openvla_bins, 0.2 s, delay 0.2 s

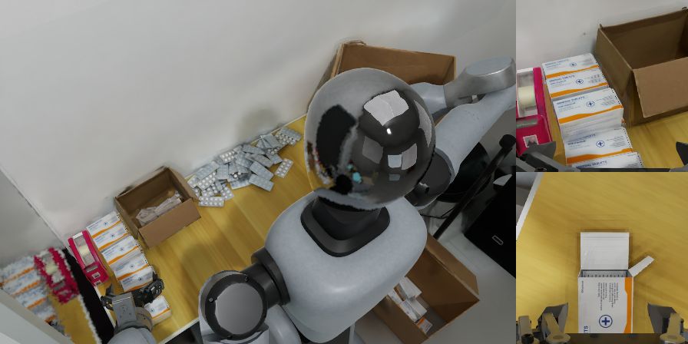R 254 32 1404, 0 58 81, -85 -43 30, 68. L -321 271 1094, -27 -29 92, 95 -24 20, 102. Camera 1216, 0 -59 -81

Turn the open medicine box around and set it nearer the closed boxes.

127 131 132 128 129 128 167 128 128 128 128 128 128 255
